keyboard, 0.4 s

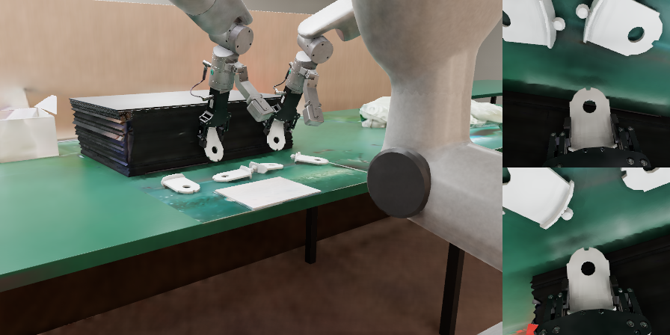R 70 199 1197, -31 87 38, -88 -12 -45, 51. L -96 196 1062, -19 93 31, -63 12 -77, 52. Camera 276, 0 25 97, 100 0 0

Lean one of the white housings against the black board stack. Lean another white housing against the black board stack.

R> a5 f5 w5 i4 q8 l4 x41 L> a3 f6 w6 k4 e8 j4 x40
